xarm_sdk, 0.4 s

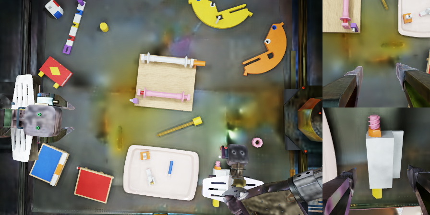R -183 -176 69, 0 1 -100, -5 -100 -1, 56. L -6 194 286, -1 -54 -84, -100 2 0, 35. Camera -6 -4 846, 4 1 -100, 1 -100 -1
right.set_servo_cartesian([-183.0, -176.4, 69.5, -179.5, 0.1, -2.8])
right.set_gripper_position(753)
left.set_servo_cartesian([-5.7, 194.3, 285.9, 179.9, -32.8, -91.2])
left.set_gripper_position(479)

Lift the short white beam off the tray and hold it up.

right.set_servo_cartesian([-178.3, -176.6, 27.0, -179.8, -0.4, -2.8])
right.set_gripper_position(769)
left.set_servo_cartesian([-5.6, 194.2, 286.0, 179.9, -32.7, -91.2])
left.set_gripper_position(488)
